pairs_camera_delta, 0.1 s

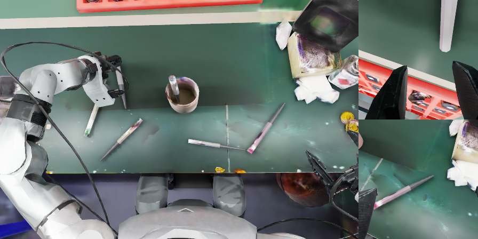R 287 48 496, -31 -66 68, 91 -41 1, 82. L -170 -145 663, 28 -34 90, -93 14 35, 35. Camera 701, -4 -11 -99

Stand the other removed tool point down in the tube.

R: position x=+0 y=+0 z=+0 | L: position x=-8 y=-3 z=+3 rotation rx=-2.4 ry=-2.8 rz=-2.2 grip=+1
